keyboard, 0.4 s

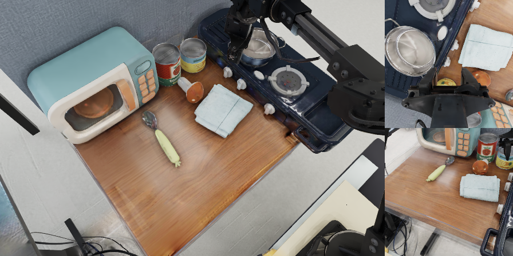R 101 424 407, -3 99 10, -44 8 -89, 44. Camera 545, 1 89 46, 100 -1 0

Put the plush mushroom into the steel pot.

> a44 f15 s13 i1 e10 j4
